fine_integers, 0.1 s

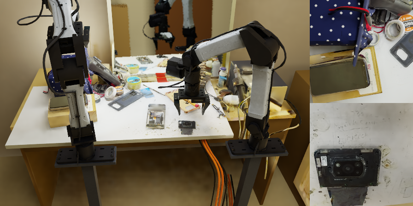R 166 -91 68, -4 -3 -100, -10 -99 3, 90. L 274 353 321, 47 -1 -88, 0 -100 1, 98. Camera -772 121 788, 81 -6 -58, -7 -100 0
16619,-9057,6787,31053,-1595,-628,8987,27371,35307,32115,30425,-13,7577,9820

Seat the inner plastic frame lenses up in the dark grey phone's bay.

17242,-7961,7379,31276,-2118,-189,8890,27371,35307,32117,30425,-13,7579,9820
